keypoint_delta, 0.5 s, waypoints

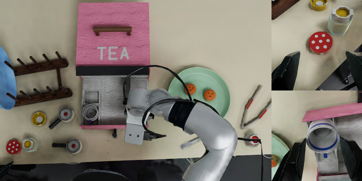R 11 845 166, 0 100 0, -99 0 16, 45. L -384 894 54, 51 61 60, 76 1 -65, 62. Camera 930, 0 96 27, 100 0 0

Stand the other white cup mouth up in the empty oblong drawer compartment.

R499516500457501508546501494 L500500500497500503504500497
